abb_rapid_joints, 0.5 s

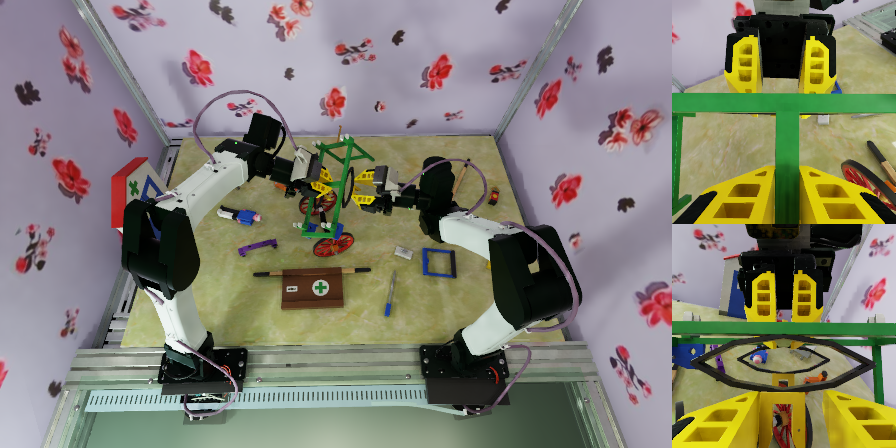R joints 17 94 47 37 -60 -28, 355 -61 220, 25 97 -9, 92 -21 33, 35. L joints -22 110 92 -39 63 73, 363 10 227, -9 -92 -38, -93 21 -29, 12. Camera -106 -5 847, 50 -1 -86, -1 -100 0
T_ROB_R: MoveAbsJ [16.5,94.3,47.4,36.9,-60.3,-27.9], vmax, fine, tool0;
T_ROB_R: g_MoveTo 35.5;
T_ROB_L: MoveAbsJ [-22.2,109.9,92.1,-39.4,62.9,72.9], vmax, fine, tool0;
T_ROB_L: g_MoveTo 12.0;

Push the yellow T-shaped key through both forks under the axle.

T_ROB_R: MoveAbsJ [6.4,80.1,31.4,35.8,-57.9,-24.1], vmax, fine, tool0;
T_ROB_R: g_MoveTo 35.6;
T_ROB_L: MoveAbsJ [-22.2,109.9,92.5,-39.1,63.1,73.4], vmax, fine, tool0;
T_ROB_L: g_MoveTo 0.0;
